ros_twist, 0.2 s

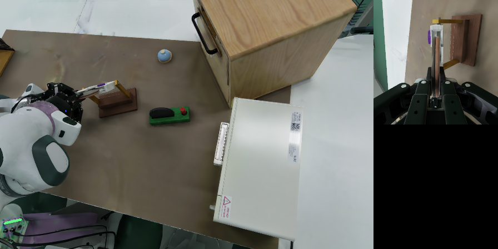R 505 -52 262, 65 24 -72, -68 -24 -70, 12. L 560 81 147, 39 -92 -1, 70 29 66, 15. Camera 296 -560 810, 29 24 -93, 21 -96 -18

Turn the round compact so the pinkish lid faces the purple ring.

right_twist: {linear: {x: -0.027, y: -0.012, z: 0.048}, angular: {x: 0.01, y: -0.03, z: 0.00}}
right_gripper: {position: 0.000}
left_twist: {linear: {x: 0.000, y: 0.000, z: 0.000}, angular: {x: 0.00, y: 0.00, z: 0.00}}
left_gripper: {position: 0.000}
